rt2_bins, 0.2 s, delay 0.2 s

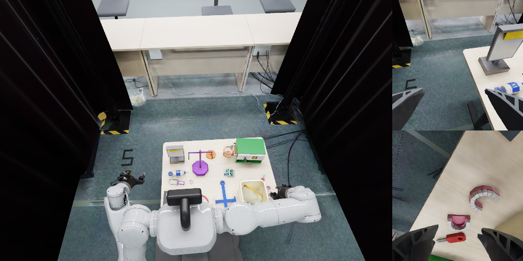R 253 -555 51, 42 25 -87, -51 86 0, 56. L 353 315 227, 77 -19 -61, -23 -97 1, 79. Camera -155 -43 1414, 56 -1 -83, -5 -100 -2

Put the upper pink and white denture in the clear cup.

0 128 129 128 128 128 128 71 128 128 128 128 128 128 0
